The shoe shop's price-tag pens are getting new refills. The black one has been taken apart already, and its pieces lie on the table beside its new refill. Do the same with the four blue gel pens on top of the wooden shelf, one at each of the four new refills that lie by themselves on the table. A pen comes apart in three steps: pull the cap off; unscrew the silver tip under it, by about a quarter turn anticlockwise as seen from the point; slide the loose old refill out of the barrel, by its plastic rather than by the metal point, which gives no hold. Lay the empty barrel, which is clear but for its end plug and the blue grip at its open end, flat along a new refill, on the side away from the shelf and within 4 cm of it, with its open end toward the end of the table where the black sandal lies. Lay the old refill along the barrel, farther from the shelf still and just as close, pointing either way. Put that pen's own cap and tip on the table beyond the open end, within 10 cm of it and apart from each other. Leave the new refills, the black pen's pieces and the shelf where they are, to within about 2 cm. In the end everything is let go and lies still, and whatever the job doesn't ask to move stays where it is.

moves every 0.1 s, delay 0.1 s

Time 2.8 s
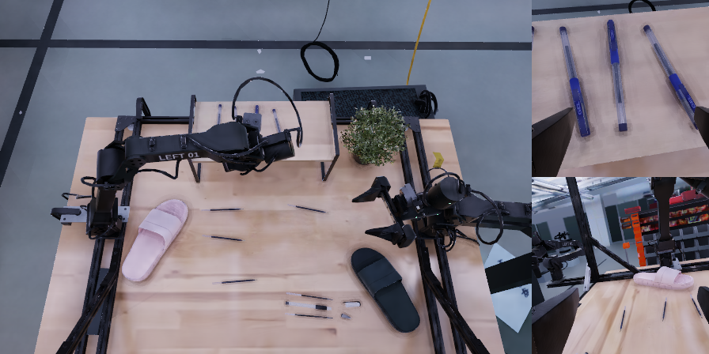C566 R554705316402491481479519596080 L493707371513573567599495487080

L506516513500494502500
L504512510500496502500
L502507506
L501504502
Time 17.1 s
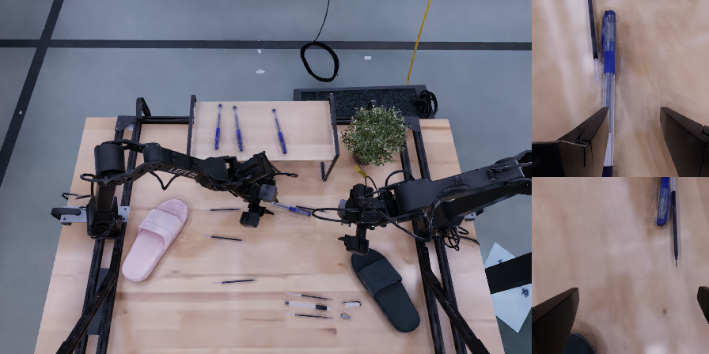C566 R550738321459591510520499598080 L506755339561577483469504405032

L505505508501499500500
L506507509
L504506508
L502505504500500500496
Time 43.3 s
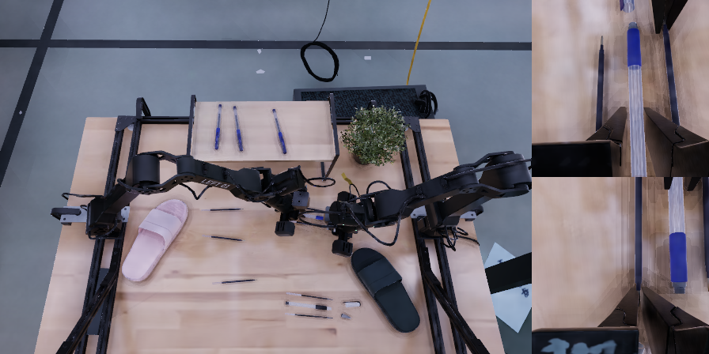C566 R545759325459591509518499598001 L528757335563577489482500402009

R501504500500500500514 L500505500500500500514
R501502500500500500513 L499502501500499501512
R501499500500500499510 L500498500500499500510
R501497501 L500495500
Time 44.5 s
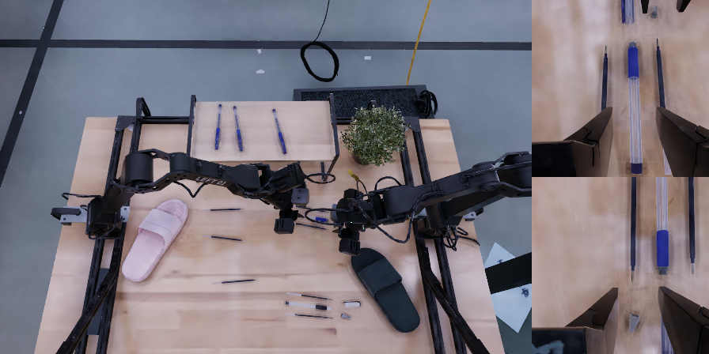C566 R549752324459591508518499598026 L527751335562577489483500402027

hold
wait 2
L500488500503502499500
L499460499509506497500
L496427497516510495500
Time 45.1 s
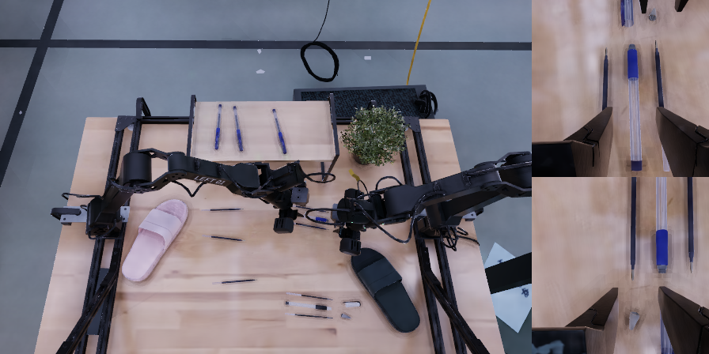C566 R549752324459591508518499598026 L526748335563577490481503402027

L488410495519512494500
L482415496518511494500
L484442498513507496500
L492476499506503499500
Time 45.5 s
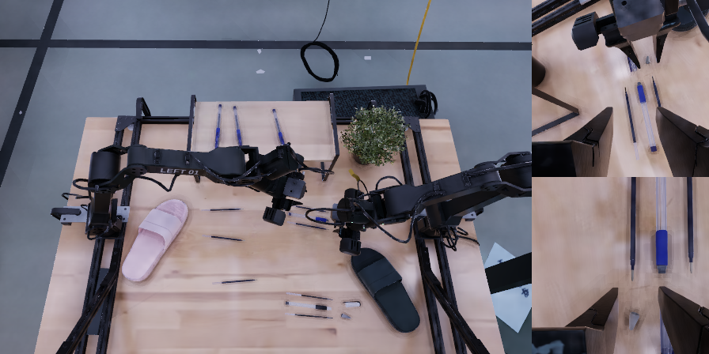C566 R549752324459591508518499598026 L522715333568573498467527410027

L498497500
hold
hold
hold
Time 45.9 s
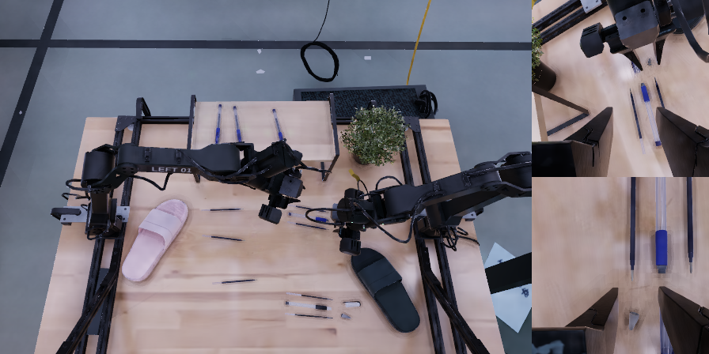C566 R549752324459591508518499598026 L521712333568573499466530411027

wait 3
L499500501
L498501505502501501500
L496501510504503502500
L493501516507505503500
L490503521508506505500
L488504524510507506500
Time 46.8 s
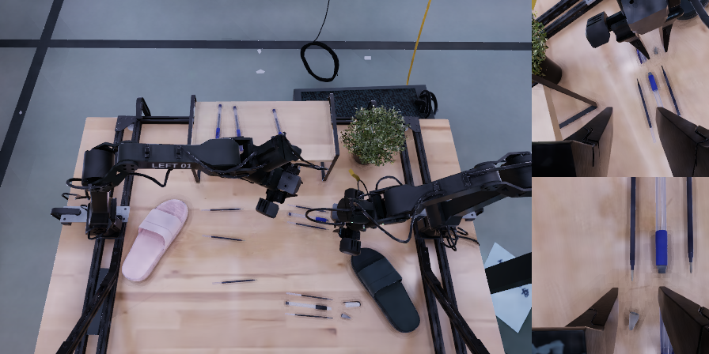C566 R549752324459591508518499598026 L519713338566575501461535415027

L486503527511508507500
L483504531512509508500
L480504533512510509500
L477504534512512510500
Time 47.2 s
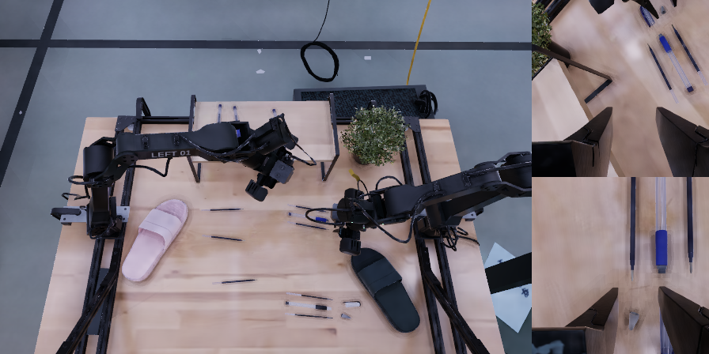C566 R549752324459591508518499598026 L513714350558581505448542426027

L475503533511513511500
L472503533511514512500
L470503532510515512500
L469502531509516512500
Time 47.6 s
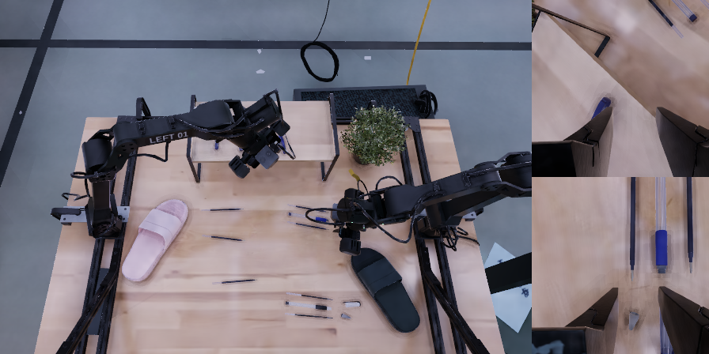C566 R549752324459591508518499598026 L503715363547588509430543444027

L468501530508516511500
L467501527506516511500
L466501524505516511500
L466499522504516511500
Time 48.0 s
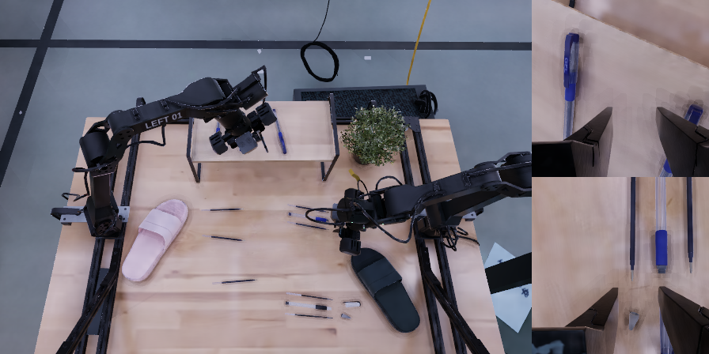C566 R549752324459591508518499598026 L490715375535593508413536465027

L467499520503515510500
L469498517502515509500
L471499514501514508500
L474498512500513506500
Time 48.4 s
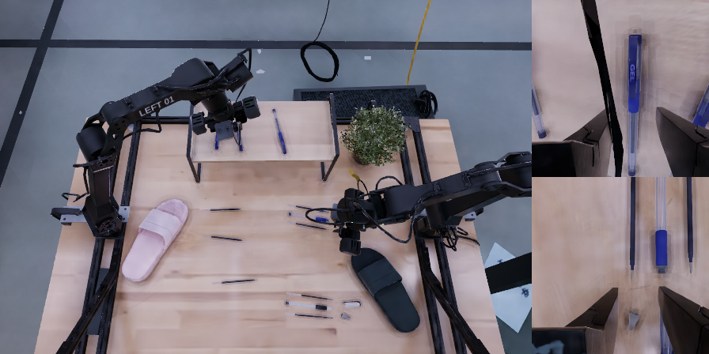C566 R549752324459591508518499598026 L477714383524597506404525486027

L477498509499511506500
L480498507499510505500
L484498505499508503500
L488499504500506502500
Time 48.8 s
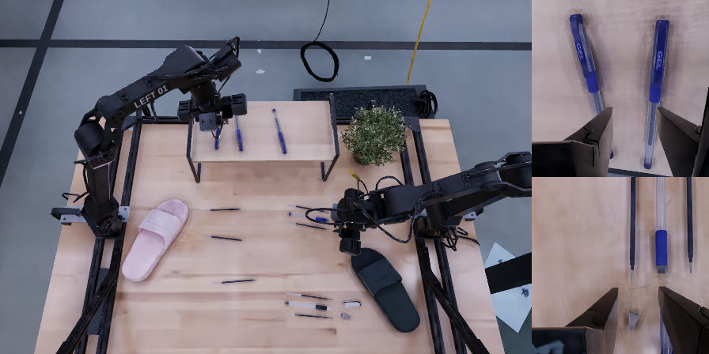C566 R549752324459591508518499598026 L469713386518598502402518499027

L494499502500503501500
L497500501
hold
hold
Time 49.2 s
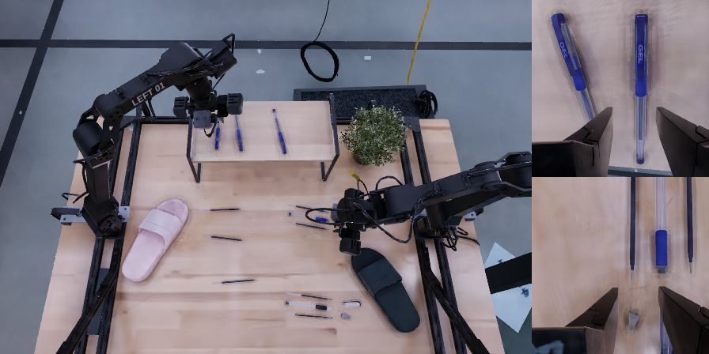C566 R549752324459591508518499598026 L466713387516599501401516504027

hold
hold
L500506499500500503500
L500512499500500505500
L499512499500500504500
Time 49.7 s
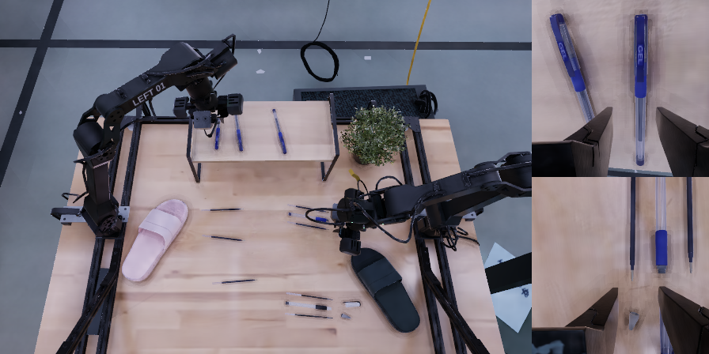C566 R549752324459591508518499598026 L466713387516599500401516504027

L499511500500499503500
L500512500500499504500
L499510500500499504500
L500510500500500503500
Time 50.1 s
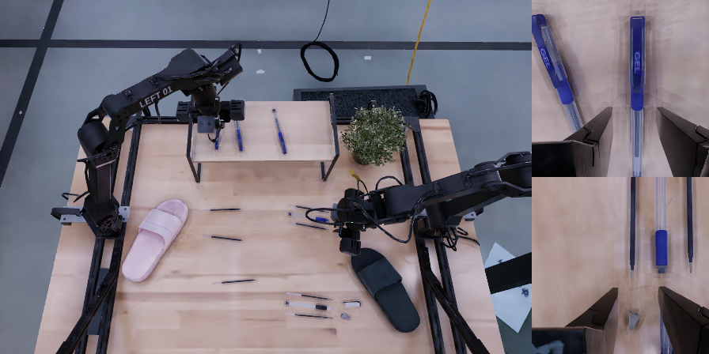C566 R549752324459591508518499598026 L466719387509600501400509504027

L500510500500499503500
L499511501500499504500
L500507500
L500506500500500502500
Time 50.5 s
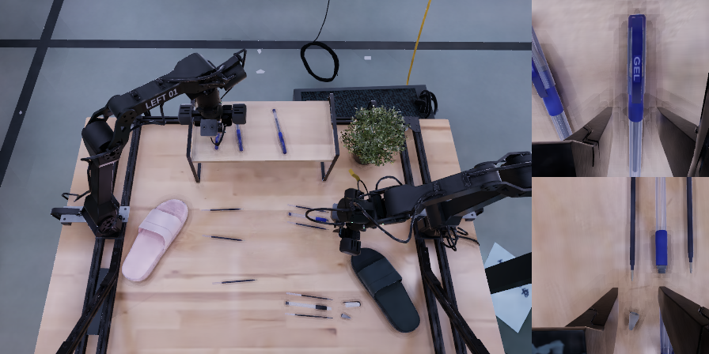C566 R549752324459591508518499598026 L465722387505600501400505502027

L500506500500500502500
L499505500
hold
L499502500500500501473
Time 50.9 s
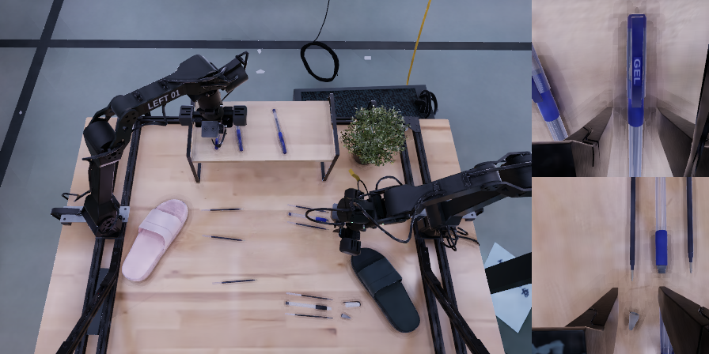C566 R549752324459591508518499598026 L465724387503600501400503503027

L500502500500500501473
L500502500500500501484
L501501500500500500492
L501501499500500500492
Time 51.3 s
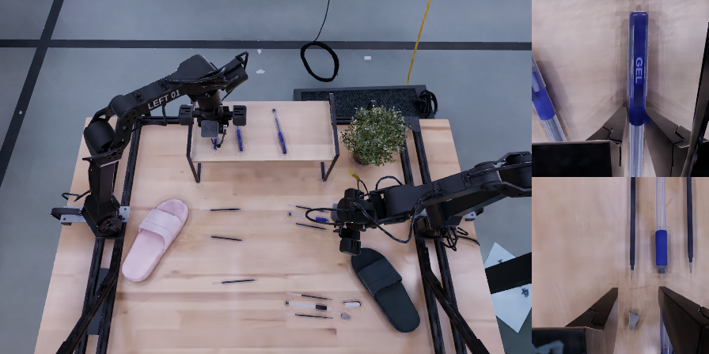C566 R549752324459591508518499598026 L465724387502600502400502503009

L500502499500500500492
L500495500500500498492
L501489500499500496492
L502490500500500497492
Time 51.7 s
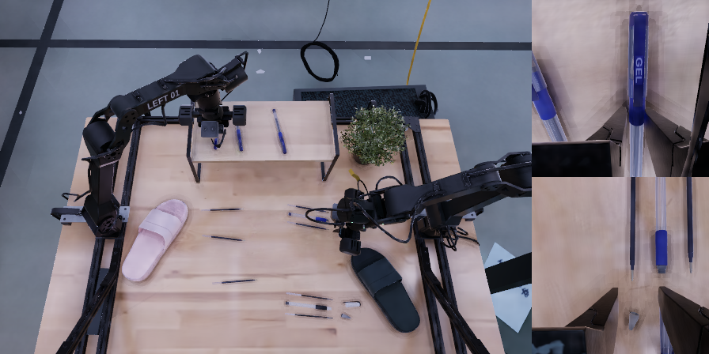C566 R549752324459591508518499598026 L465724387503600502400503502009

L500488500500500496492
L500486500501500495492
L500488501501500496492
L500494500
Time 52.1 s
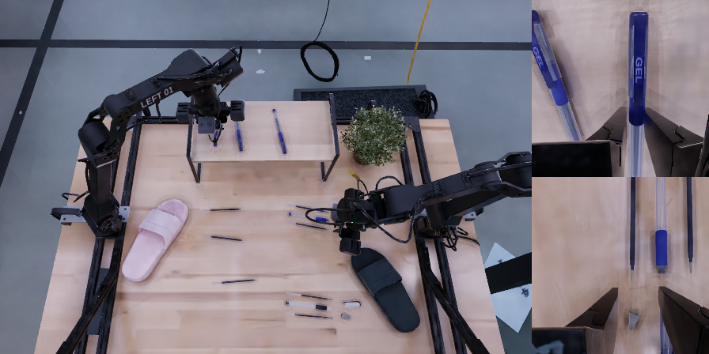C566 R549752324459591508518499598026 L465719387509600501400509502009

hold
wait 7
L501500499
L506500494500497500492
L511497488500494498492
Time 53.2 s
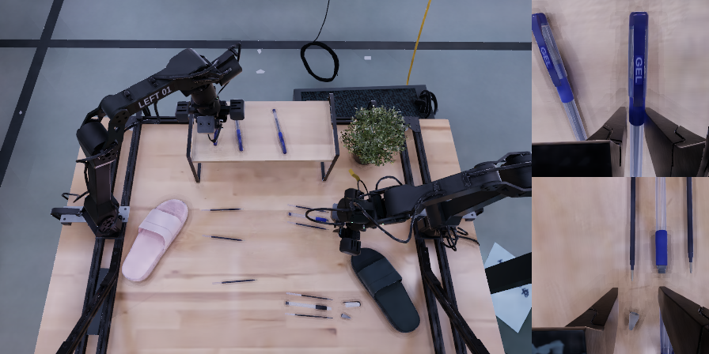C566 R549752324459591508518499598026 L466718387510599501401510503009

L516497482500491498492
L519497477500490497492
L521497472500488496492
L522496468499487496492
